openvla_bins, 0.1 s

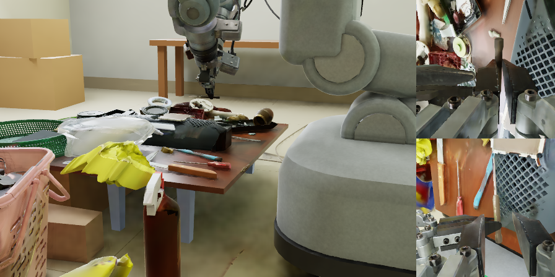R -3 -136 1232, -12 90 -42, 15 43 89, 25. L 9 -112 1210, 11 58 80, -15 81 -57, 6. Camera 318, 0 -97 -24

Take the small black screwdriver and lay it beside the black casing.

128 130 127 128 128 128 66 128 128 128 128 128 128 0
